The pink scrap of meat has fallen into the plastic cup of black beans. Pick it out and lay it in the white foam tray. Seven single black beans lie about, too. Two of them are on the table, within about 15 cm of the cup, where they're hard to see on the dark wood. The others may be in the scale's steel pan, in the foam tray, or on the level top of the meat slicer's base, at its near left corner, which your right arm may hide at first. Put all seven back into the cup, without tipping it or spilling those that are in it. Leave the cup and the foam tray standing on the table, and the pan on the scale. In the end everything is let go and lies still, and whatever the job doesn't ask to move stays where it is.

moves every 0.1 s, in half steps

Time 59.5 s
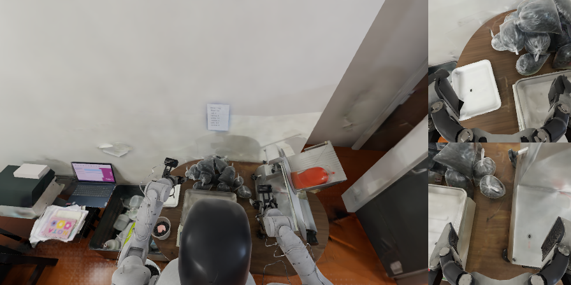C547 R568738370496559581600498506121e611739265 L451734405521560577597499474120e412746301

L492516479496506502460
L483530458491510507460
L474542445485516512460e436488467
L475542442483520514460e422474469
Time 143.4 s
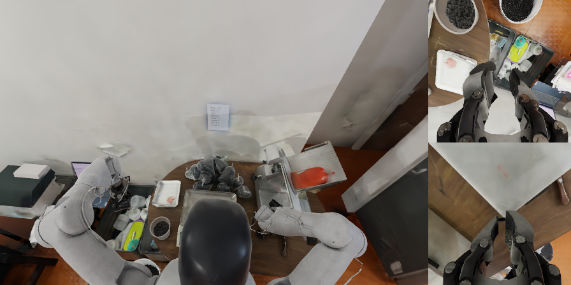C547 R578772348523594525572500431009e598652297 L389733355509597475408498462018e395640299

R455482567512476501492e470494521
R424472597518464502492e453492531
R390466613522452502492e440494541
R352460615522440500492e427496547
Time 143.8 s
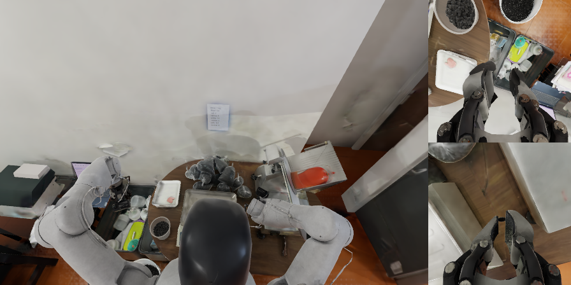C547 R560766368513589543589509455009e589650303 L389733355509597475408498462018e395640299

R314460603520430500492e413502550
R278464581518422502492e403506549
R252470550514418502492e397514546
R236476512512414499492e392520540
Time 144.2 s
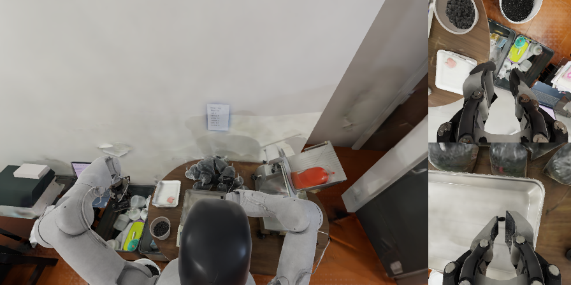C547 R515759382484583553599511512009e570652312 L389733355509597475408498462018e395640299

R231482474510412497492e389526533
R239490439506414497492e392530524
R261494416506420495492e395534518
R288496401505428493492e402536509
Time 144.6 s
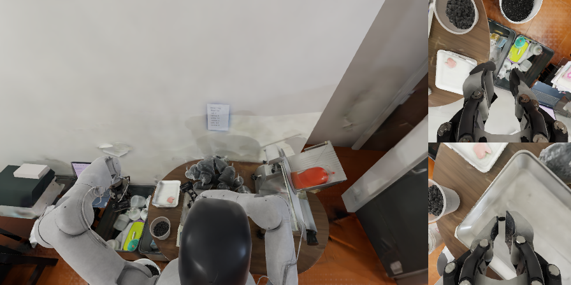C547 R466756369459582540575506566009e549657317 L389733355509597475408498462018e395640299

R317498392503436494492e412536502
R349498396504444496492e425532498
R383498411504456498492e439528495
R418500433504470498492e455522495
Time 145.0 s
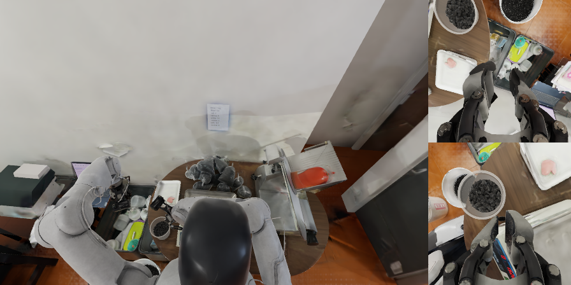C547 R439756351450583526547501588009e535662316 L389733355509597475408498462018e395640299

R451500459502482498492e472514497
R478500482500492500492e488506497
R494500497
hold
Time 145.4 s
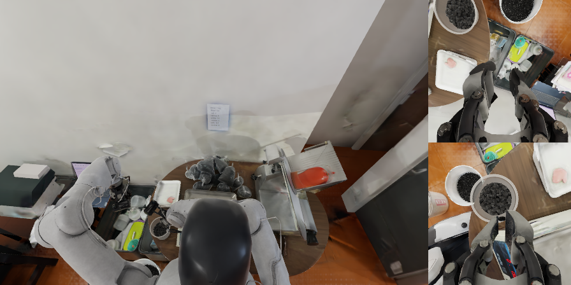C547 R435756347449583523542500591009e532665316 L389733355509597475408498462018e395640299

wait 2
R480524500
R462548500
R469542495
R475544497e490564517
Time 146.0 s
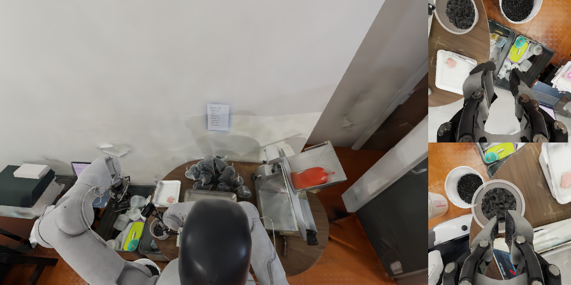C547 R430762347449583523541500591009e527669316 L389733355509597475408498462018e395640299

R472556503e499594526
R471564493
R477566493
R481570494
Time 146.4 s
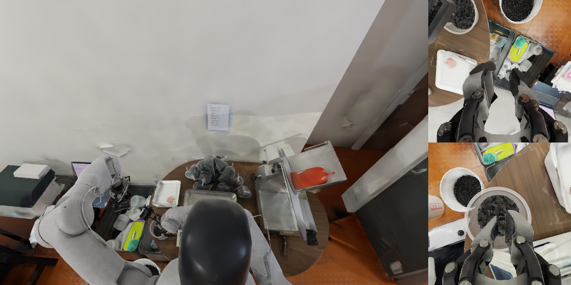C547 R425775348449583524541498591009e526688319 L389733355509597475408498462018e395640299

R487554491
R491546491
R494548497
R498536496498502500514
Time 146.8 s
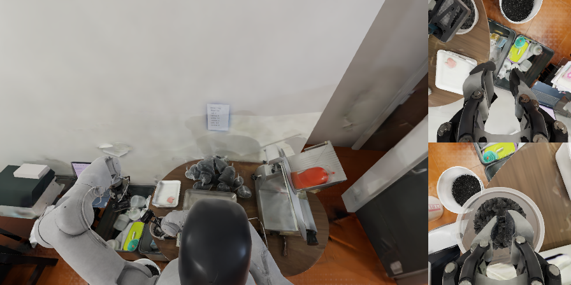C547 R424784348449583524541499591010e526699319 L389733355509597475408498462018e395640299

R499514494498502500511
R500500498500500500508
hold
hold
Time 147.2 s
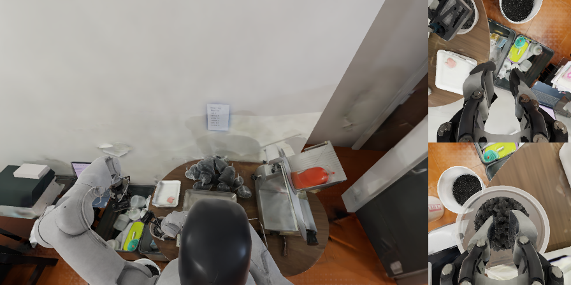C547 R423785347449583524542500591019e526700319 L389733355509597475408498462018e395640299

hold
R502474498
R504446496
R512420497e534468518
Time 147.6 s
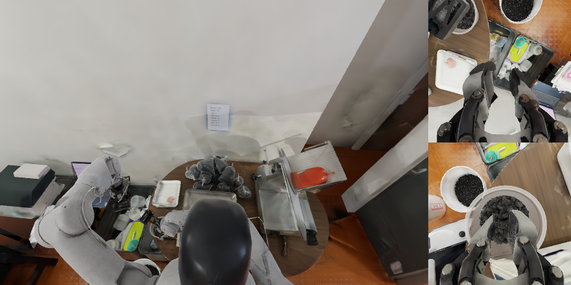C547 R424779346450583523541500591019e528697320 L389733355509597475408498462018e395640299

R521412492e544464519
R528410483498500502540
R536410476500500500540
R542418477502500500540
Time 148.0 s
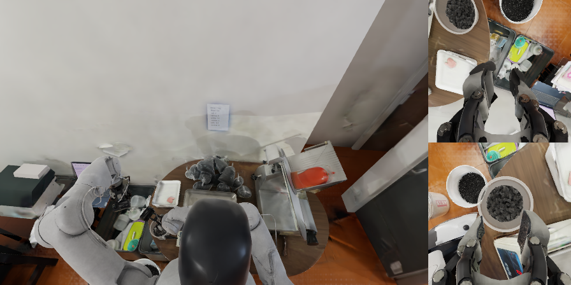C547 R429764343450583523542500591050e536690324 L389733355509597475408498462018e395640299

R541426473502500502540
R540442477500500500538
R534452478500500500524
R519472490500500500509
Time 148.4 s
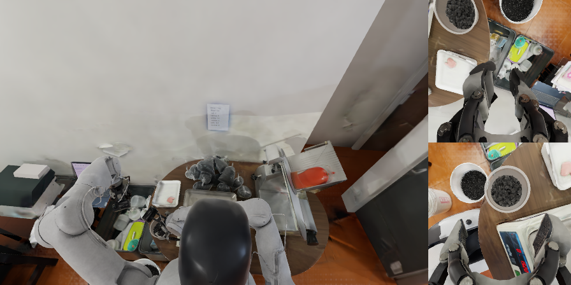C547 R437752337449583523542500591098e545682325 L389733355509597475408498462018e395640299

R508490497
hold
hold
hold
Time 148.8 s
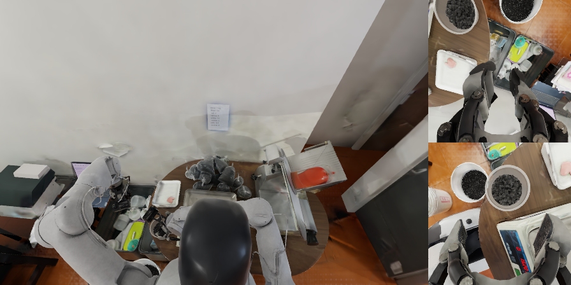C547 R437750337449583523541500591099e546681325 L389733355509597475408498462018e395640299

hold
hold
hold
hold
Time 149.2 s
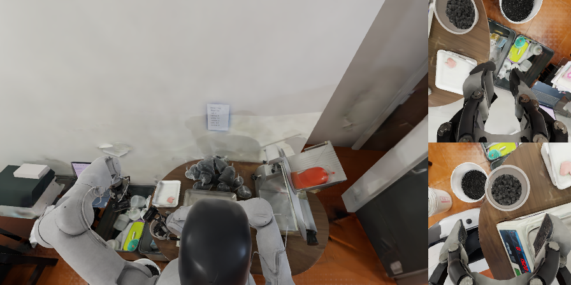C547 R438750337449583523542500591099e546681325 L389733355509597475408498462018e395640299

hold
hold
hold
hold
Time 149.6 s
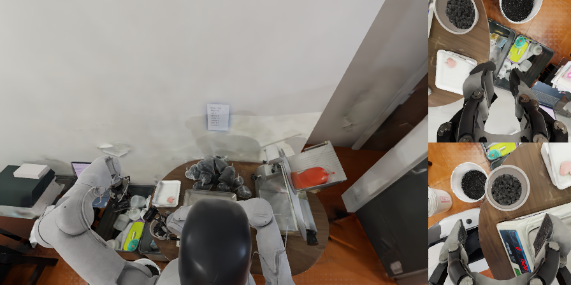C547 R438750337449583523542500591099e546681325 L389733355509597475408498462018e395640299

done
